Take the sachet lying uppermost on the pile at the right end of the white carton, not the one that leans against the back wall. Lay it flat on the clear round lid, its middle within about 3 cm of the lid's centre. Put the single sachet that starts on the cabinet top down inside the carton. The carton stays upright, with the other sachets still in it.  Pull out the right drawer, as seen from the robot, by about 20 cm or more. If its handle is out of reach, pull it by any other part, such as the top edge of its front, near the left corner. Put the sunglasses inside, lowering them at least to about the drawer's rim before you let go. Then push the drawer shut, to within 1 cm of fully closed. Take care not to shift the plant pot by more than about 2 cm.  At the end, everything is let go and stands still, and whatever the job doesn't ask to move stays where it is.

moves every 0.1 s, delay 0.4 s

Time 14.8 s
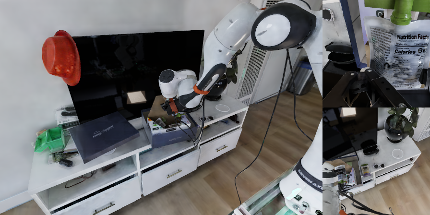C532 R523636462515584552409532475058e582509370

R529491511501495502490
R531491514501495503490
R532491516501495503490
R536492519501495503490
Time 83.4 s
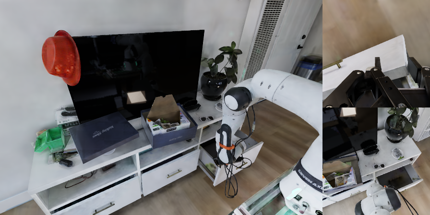C532 R615746435521598499402521496045e595578404

R554497494497500494500
R554497494497500494500
R554497494497500494500
R554497494497500493500
R554497494497500493500
R554497494497500493500
R540496493497500493500
R527494492497500493500
R513489492497500493500
R499485492498500493500
R489482493498500494500
R487460499499500496500
R487439506499500497500
R491429509500505498500
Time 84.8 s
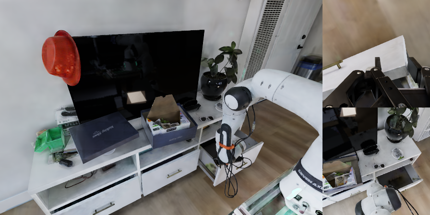C532 R615746435522598498403522496045e595578404

R493425508500510499500
R492430505501517500506
R491437502502521501506
R489442501503524501507
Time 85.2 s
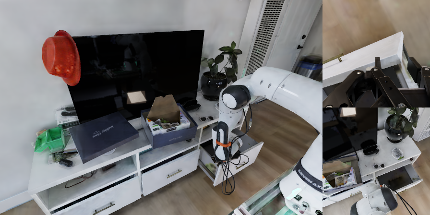C532 R611739439525597499403525496045e591573402

R488446502503525502500
R487447502504526502500
R486448503504526502500
R486448503504526501500
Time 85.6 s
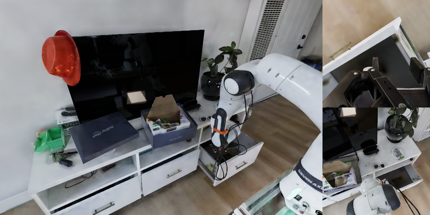C532 R609723448525597499404524513051e591558403

R487448503504526501500
R487448504504526501505
R488448504504526501505
R488449504505526501506
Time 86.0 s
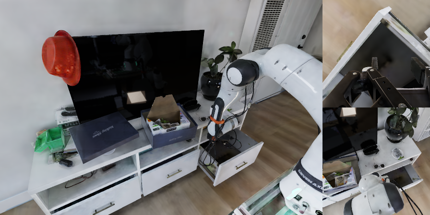C532 R605711455521598499411520540053e591548401

R488450505505526501500
R488451505505526501500
R488452505504526501500
R487453507504526502505
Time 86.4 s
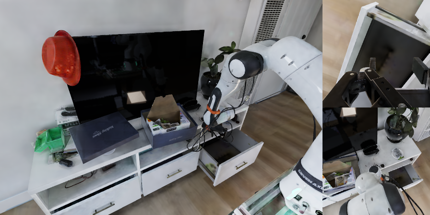C532 R601698462519598500424515564058e590540399

R487453509505526502500
R486457511505526502505
R486460513505526502500
R483468517503521503500
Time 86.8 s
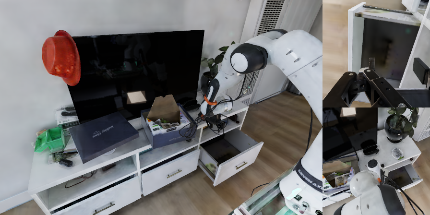C532 R598686469518598502444509583061e588533395

R480474522501515503500
R483481519500510503500
R483489524499506504500
R482497528498503504500
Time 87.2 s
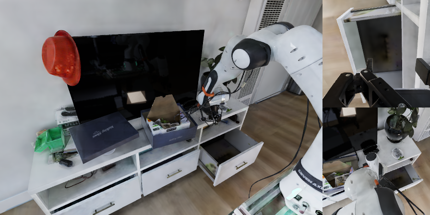C532 R595675476517599504465502594066e587528392

R481503533497502505500
R482517531497502505500
R485528527497501504500
R490527517498501503500
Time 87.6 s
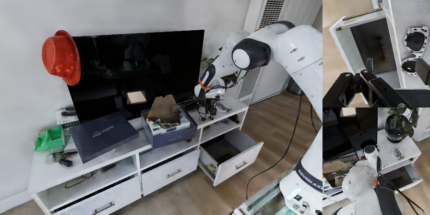C532 R588667485513599505477498597066e587529392

R494531509
R496529503
R496527500
R496519499
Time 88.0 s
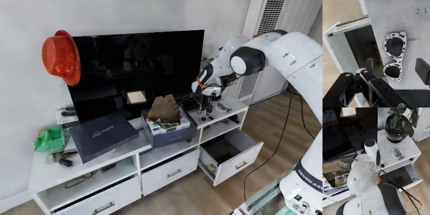C532 R584669495510599503478499598066e589536397

R497516499
R497513500
R497512500
R497512500
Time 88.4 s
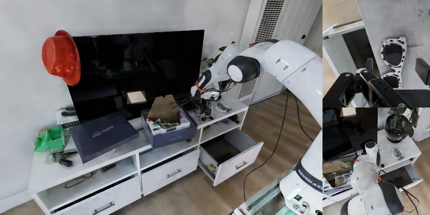C532 R584678497509600502478500598066e590544400

R497510499
R497509499
R497509500
R497510500
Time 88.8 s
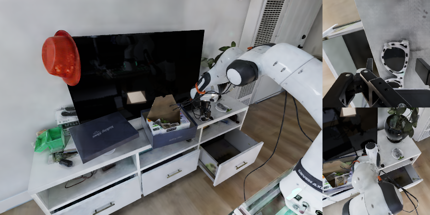C532 R584682497509600502478501598066e590547401

R497508500
R497505500
R497503501
R497501501
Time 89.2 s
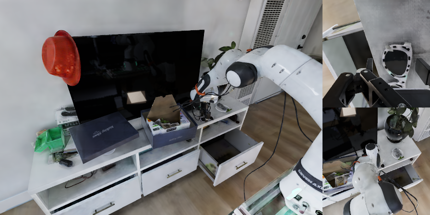C532 R584684496510600501478501598066e590549401

R497501500
R497501500
R498501500
hold
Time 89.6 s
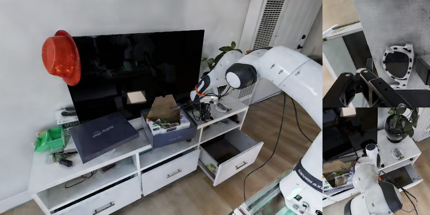C532 R584686497510600501478501598066e590550402

hold
hold
R500499497
R500499497
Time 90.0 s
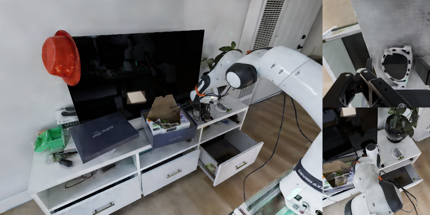C532 R584686497508600501478501598066e591550402

R501499497
R501499497
R501499498
R500498498
R500498499
R500497499
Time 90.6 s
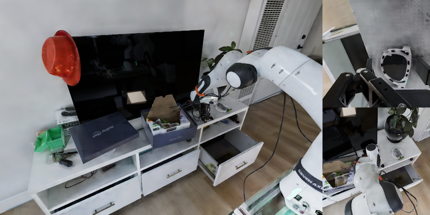C532 R584686497508600502479500598066e591550402

R500497499
R500498499
R499498499
R499499499
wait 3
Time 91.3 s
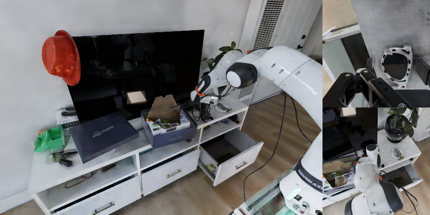C532 R584686497508600502479500598066e591550402

hold
hold
R501500500500499500460
R501500500500499500460
